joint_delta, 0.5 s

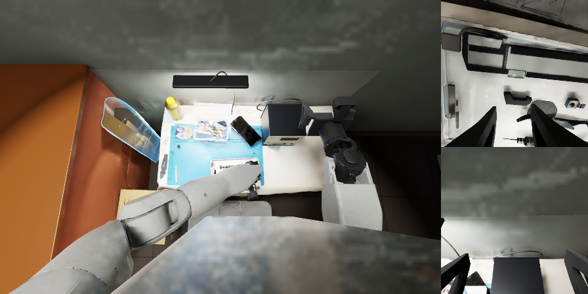R joints 31 -3 -2 126 -4 -27 1, 445 -234 482, 93 2 -37, 1 -100 -1, 89. L joints 15 10 -74 -58 -79 -12 54, 285 -57 40, 0 1 -100, -24 97 1, 33. Torso joints -149. Base. Head 0 75. Camera 159 59 1072, 26 0 -97, 0 -100 0

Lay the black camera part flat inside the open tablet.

L520611514407518431495495 B500500500
